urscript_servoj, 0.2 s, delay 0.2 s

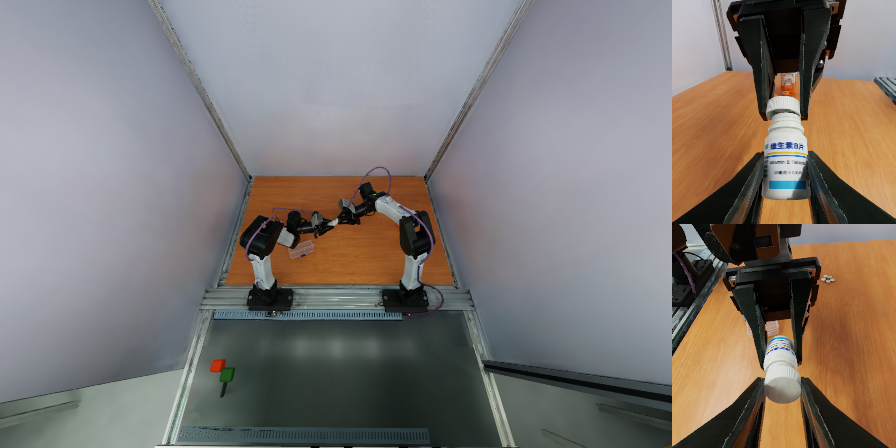R joints 23 113 84 -41 -56 -60, 335 -11 152, -15 84 -51, 99 12 -10, 23. L joints -20 112 36 66 57 7, 324 33 128, 20 -97 -10, -98 -21 1, 27. Camera -162 6 967, 50 0 -86, 0 -100 0
servoj([0.4072, 1.9638, 1.4584, -0.7099, -0.9815, -1.0394]) # right
rq_move(191) # right
servoj([-0.3474, 1.9479, 0.6259, 1.1567, 1.0031, 0.1291]) # left
rq_move(182) # left

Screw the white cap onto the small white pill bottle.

servoj([0.4242, 1.9878, 1.4748, -0.7283, -0.9836, -1.0552]) # right
rq_move(255) # right
servoj([-0.3468, 1.9479, 0.6262, 1.1571, 0.9998, 0.1289]) # left
rq_move(255) # left
